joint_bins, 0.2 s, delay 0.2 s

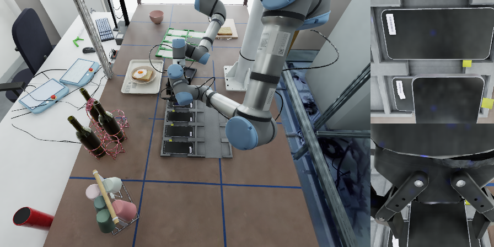R joints 26 -19 44 -44 114 -7, 443 245 86, -2 47 -88, 100 0 -3, 76. L joints -44 -105 -96 -129 -129 -158, 442 281 95, -1 -35 -94, 100 -2 -1, 88. Camera 369 1127 995, 3 -58 -82, -100 -4 -1

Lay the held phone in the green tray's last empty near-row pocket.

127 103 163 119 119 144 104 117 134 131 143 111 191 255
